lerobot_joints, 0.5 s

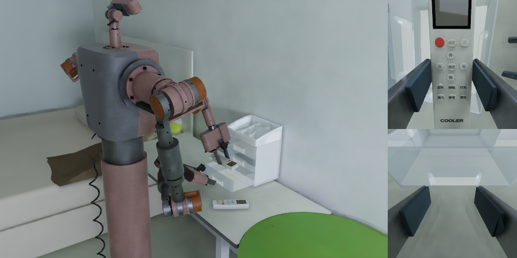R joints 103 -96 -149 -83 -46 68 70, 391 -42 41, 86 -3 -50, -3 -100 0, 52. L joints -121 -102 153 -81 -17 86 23, 484 -27 113, 22 -26 -94, -98 -2 -22, 43. Camera -546 -1219 837, 55 76 -34, 81 -59 0
{"right_j1.pos": 103.4, "right_j2.pos": -95.8, "right_j3.pos": -148.8, "right_j4.pos": -83.4, "right_j5.pos": -46.0, "right_j6.pos": 68.2, "right_j7.pos": 70.1, "right_grip.pos": 67, "left_j1.pos": -120.8, "left_j2.pos": -102.3, "left_j3.pos": 153.3, "left_j4.pos": -80.9, "left_j5.pos": -16.9, "left_j6.pos": 86.2, "left_j7.pos": 23.1, "left_grip.pos": 55}

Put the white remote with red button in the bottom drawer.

{"right_j1.pos": 103.6, "right_j2.pos": -95.9, "right_j3.pos": -148.5, "right_j4.pos": -83.2, "right_j5.pos": -45.8, "right_j6.pos": 68.4, "right_j7.pos": 69.7, "right_grip.pos": 67, "left_j1.pos": -121.4, "left_j2.pos": -103.2, "left_j3.pos": 153.5, "left_j4.pos": -79.5, "left_j5.pos": -17.4, "left_j6.pos": 85.7, "left_j7.pos": 24.2, "left_grip.pos": 0}
